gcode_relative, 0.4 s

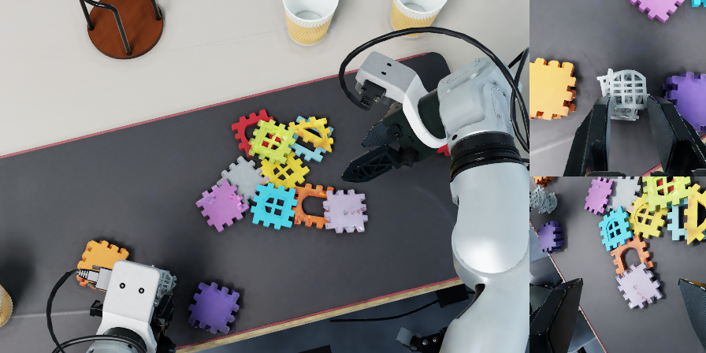R 336 -165 105, -3 67 -74, 66 -54 -52, 69. L 237 95 51, 62 -30 -73, -43 -90 0, 27. Camera 58 1 929, 32 -6 -95, -19 -98 0

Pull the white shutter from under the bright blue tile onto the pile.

T1 G91 G1 X-0.4 Y0.8 Z-0.2 A-0.4 B0.0 C0.1 S70.3
T2 G91 G1 X0.0 Y0.0 Z0.0 A0.0 B0.0 C0.0 S22.7
